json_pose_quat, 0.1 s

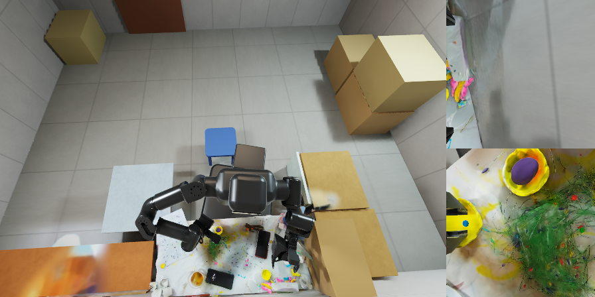R 170 -229 30, 1 -2 -100, 88 -47 2, 16. L 363 231 209, 82 -11 -57, -14 -99 0, 105. Camera 279 -93 1494, -44 -2 -90, -5 100 0
{"right": {"position": [0.170, -0.229, 0.030], "rotation": [0.012, 0.858, 0.514, 0.001], "gripper": 0.016}, "left": {"position": [0.363, 0.231, 0.209], "rotation": [0.032, 0.883, -0.062, 0.465], "gripper": 0.105}}

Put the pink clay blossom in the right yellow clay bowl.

{"right": {"position": [0.171, -0.228, 0.038], "rotation": [0.012, 0.857, 0.515, 0.001]}}
